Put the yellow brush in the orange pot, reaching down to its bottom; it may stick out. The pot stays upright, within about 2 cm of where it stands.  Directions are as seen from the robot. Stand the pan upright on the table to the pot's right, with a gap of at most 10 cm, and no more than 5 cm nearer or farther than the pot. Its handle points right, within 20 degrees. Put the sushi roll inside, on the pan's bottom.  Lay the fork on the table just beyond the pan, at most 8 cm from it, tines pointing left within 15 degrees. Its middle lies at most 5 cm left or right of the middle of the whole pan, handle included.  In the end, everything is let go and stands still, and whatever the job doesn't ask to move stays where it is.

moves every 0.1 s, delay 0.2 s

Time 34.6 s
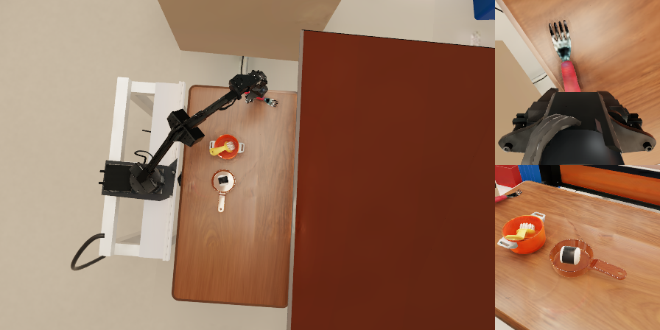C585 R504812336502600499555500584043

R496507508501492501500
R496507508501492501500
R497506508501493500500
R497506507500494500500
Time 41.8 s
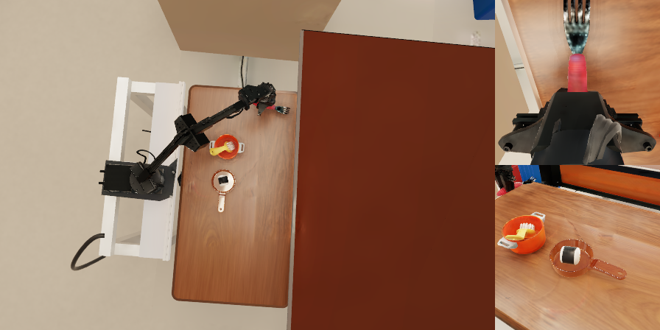C585 R509814324497600499520502598022

R496485464500484498490
R496487464501484499490
R496490463500484498490
R496492462500484498490
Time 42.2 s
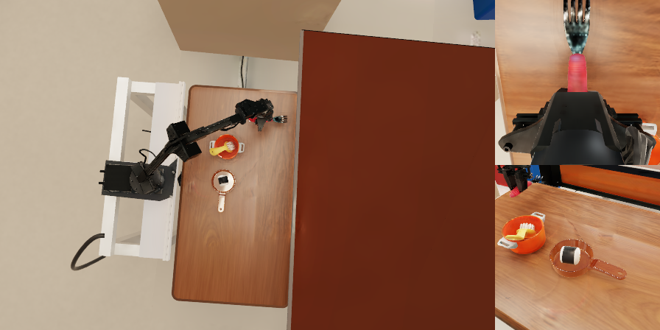C585 R507811311497600499493501600022

R495492462500484499490
R495492463500484498490
R496493463500484498490
R496493463500484499490
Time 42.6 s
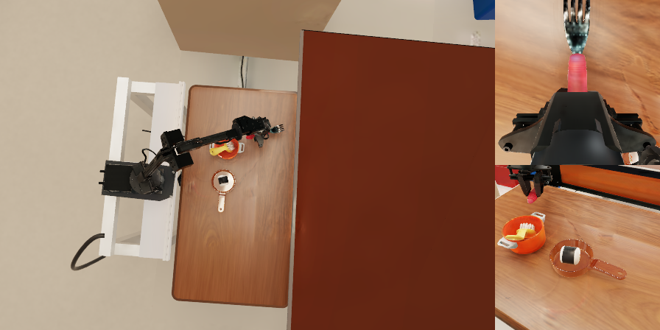C585 R504811297497600500467499594022

R495493462500484499490
R495493462500484498490
R495493462499484498490
R495493463499484498490
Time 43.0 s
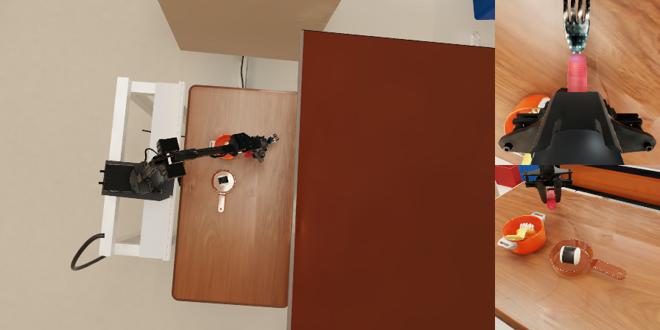C585 R502811283497600500443498582022

R495494463499484498490
R495495462499484498490
R494496461499484499490
R494497461499484499490
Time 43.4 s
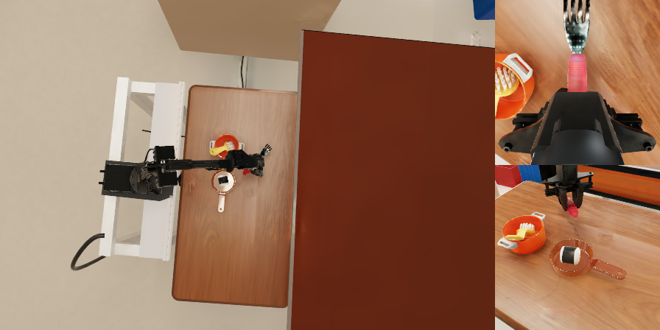C585 R499811270498600501423498564022

R495499462499484499490
R494502462499484499490
R493507464499484499490
R493510468499486499490
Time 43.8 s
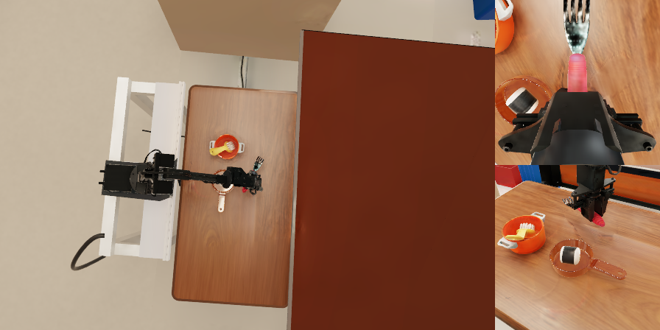C585 R497812258498600501410498544022

R495507479499492500490
R497509485499492500490
R498513488499489500490
R496514488499491501490
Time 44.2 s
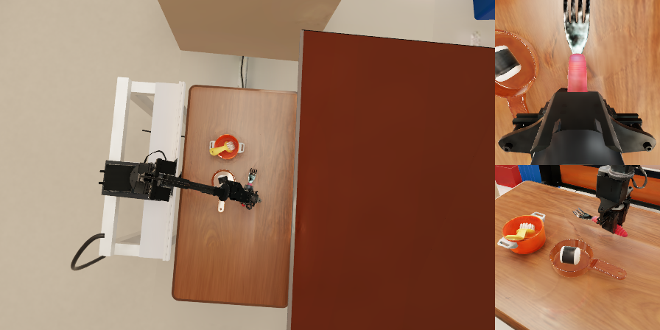C585 R496814248501600501403501526022

R496509491499494501490
R497507494499496501490
R498507496499497501490
R498508497500497501490
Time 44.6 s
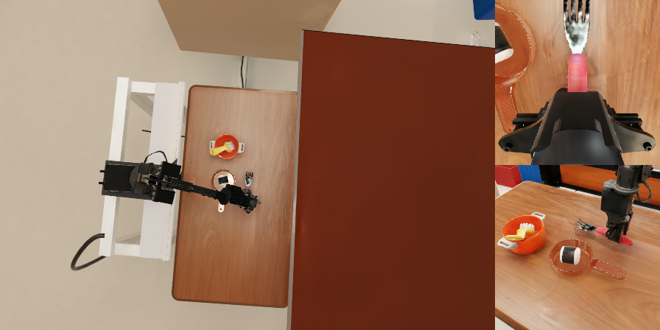C585 R496819245501600501401501515022

R498507497500497501490
R498506497
R498507497
R498506498
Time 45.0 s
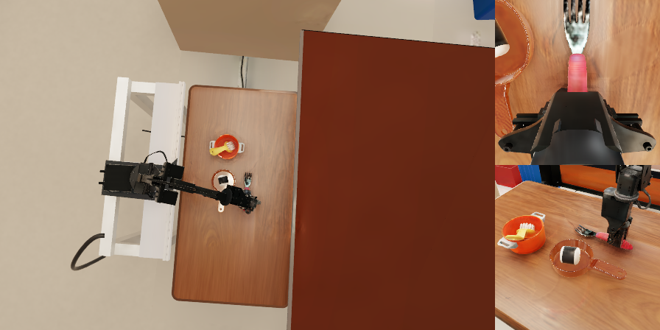C585 R496822245500600501401500511022

R499502498499499500514
R499501498499499500514
R498501498500500501511
R498500498
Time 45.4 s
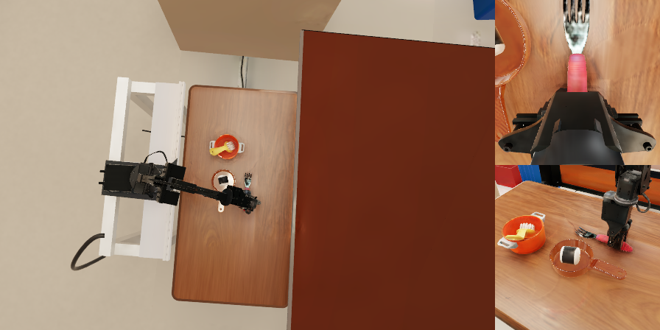C585 R496824245501600500401501511034

R498499498
R498499498
R498499498
hold
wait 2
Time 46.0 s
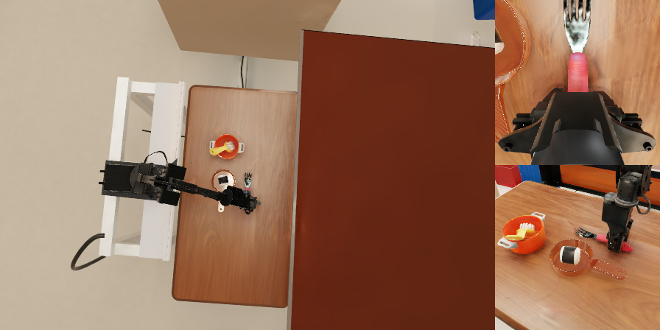C585 R496824244501600500401501511035

hold
R500493500
R500486500
R499477499
R500468497
R497467492499500498521
R496468487499500498521
R494475486499500499511
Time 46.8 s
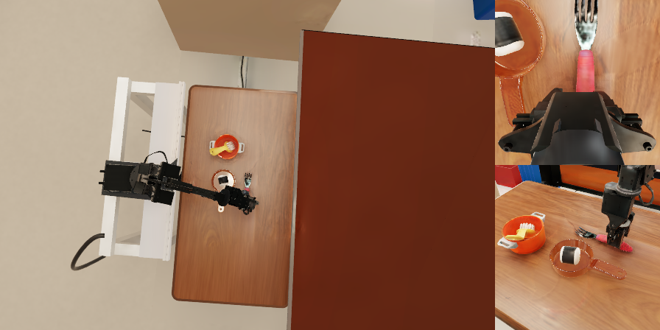C585 R493816244498600501401498510045

R494481486
R496488491
R500493496
R501496500
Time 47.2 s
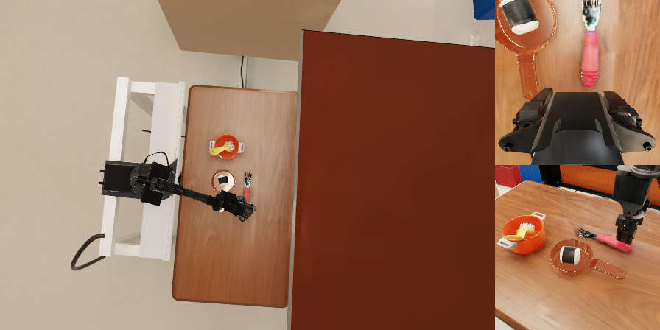C585 R491809239499600501401499510055

R501496500
R501496500
R501496500
R500497500
R500498500
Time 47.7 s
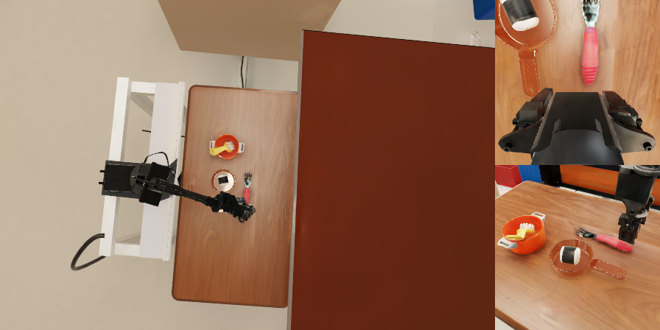C585 R491809239499600501401499510055

hold
hold
hold
hold
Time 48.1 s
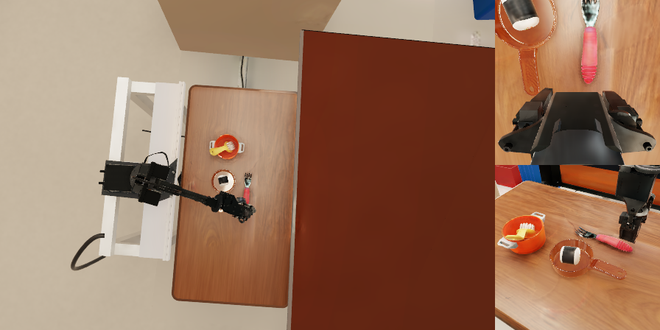C585 R491808239499600500401499510055

hold
hold
hold
hold
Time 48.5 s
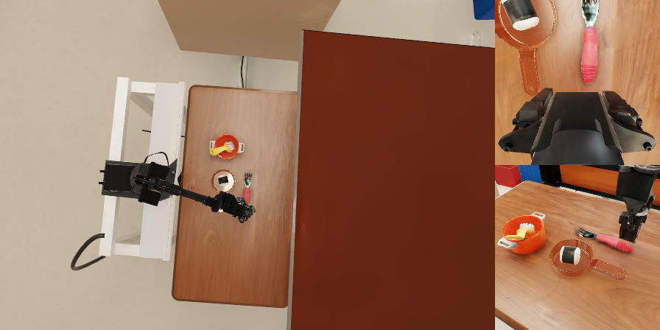C585 R491808239499600500401499510055

hold
hold
hold
hold
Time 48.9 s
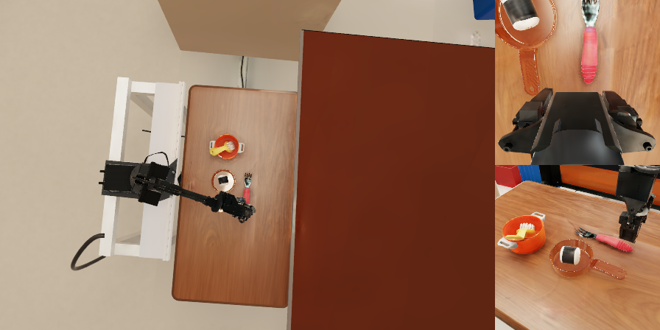C585 R491808239499600500401499510055

hold
hold
hold
hold
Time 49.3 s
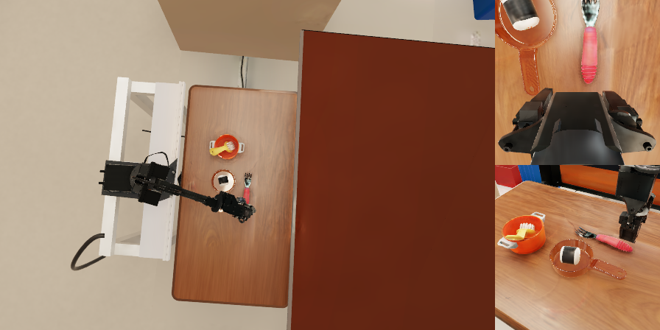C585 R491808239499600500401499510055

done
